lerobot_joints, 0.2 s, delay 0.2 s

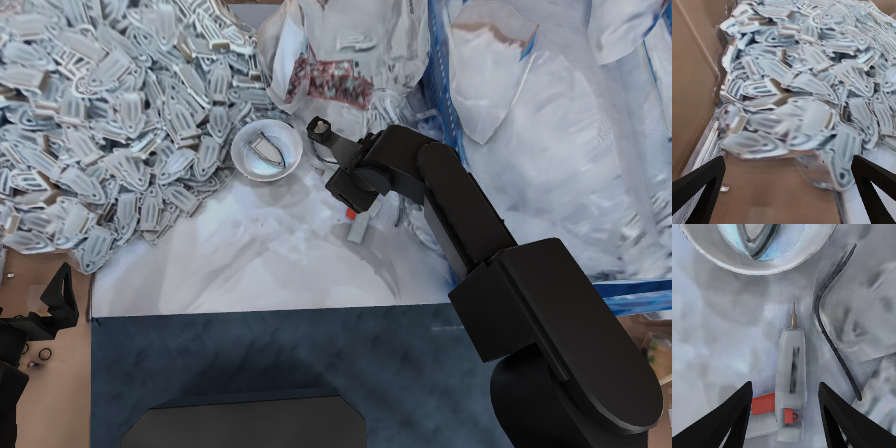R joints -62 34 74 -52 -63 35 55, 570 -252 53, 19 25 -95, 78 -62 -1, 51. L joints -4 -5 0 104 4 1 -31, 451 220 71, 94 -2 -35, -2 -100 -1, 99. Camera 326 -181 685, 27 -7 -96, -8 -100 5
{"right_j1.pos": -62.4, "right_j2.pos": 33.8, "right_j3.pos": 73.6, "right_j4.pos": -51.7, "right_j5.pos": -62.5, "right_j6.pos": 34.7, "right_j7.pos": 55.0, "right_grip.pos": 51, "left_j1.pos": -3.6, "left_j2.pos": -5.0, "left_j3.pos": 0.3, "left_j4.pos": 104.1, "left_j5.pos": 4.5, "left_j6.pos": 0.7, "left_j7.pos": -31.1, "left_grip.pos": 99}

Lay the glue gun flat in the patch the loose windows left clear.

{"right_j1.pos": -62.1, "right_j2.pos": 33.9, "right_j3.pos": 73.7, "right_j4.pos": -51.6, "right_j5.pos": -62.4, "right_j6.pos": 34.2, "right_j7.pos": 55.5, "right_grip.pos": 53, "left_j1.pos": -3.6, "left_j2.pos": -5.0, "left_j3.pos": 0.3, "left_j4.pos": 104.1, "left_j5.pos": 4.5, "left_j6.pos": 0.7, "left_j7.pos": -31.1, "left_grip.pos": 100}
